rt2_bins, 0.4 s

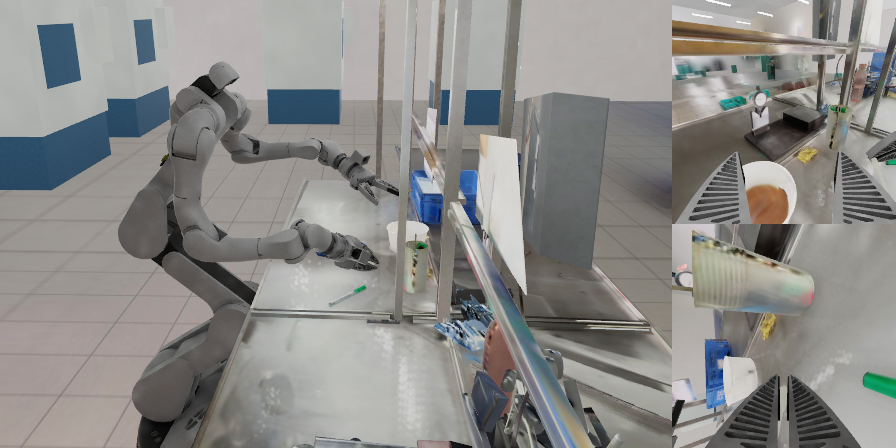R 491 -12 61, 53 65 -54, -31 -44 -84, 10. L 528 268 198, 72 -61 -34, -65 -76 0, 119. Camera 557 -1764 837, -10 93 -34, 99 11 0

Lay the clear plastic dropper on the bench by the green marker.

0 129 135 113 125 147 126 244 128 132 131 128 129 129 0
